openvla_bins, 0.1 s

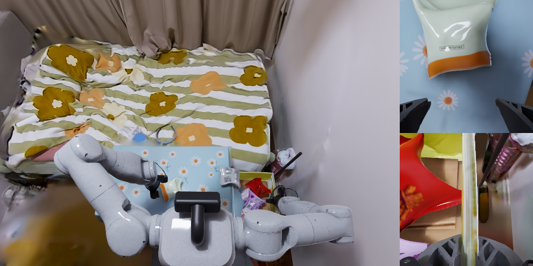R 434 383 1363, 1 9 100, 100 3 -1, 8. L -225 289 1224, 5 50 87, 19 85 -50, 61. Camera 1311, 0 -50 -86

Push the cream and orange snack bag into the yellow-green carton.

128 124 130 128 128 128 0 128 130 133 128 128 128 202
